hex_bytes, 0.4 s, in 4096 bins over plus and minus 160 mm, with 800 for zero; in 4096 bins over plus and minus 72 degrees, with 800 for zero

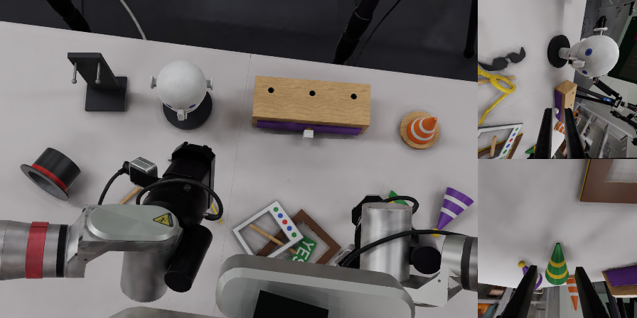R 269 881 107, 29 92 28, -70 1 72, 55. L -58 804 200, 24 69 69, 6 -72 70, 15. Camera 934, 0 97 24, 100 0 0

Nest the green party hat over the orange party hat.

8018019C97FA7FB8026EA800800800800800800D20
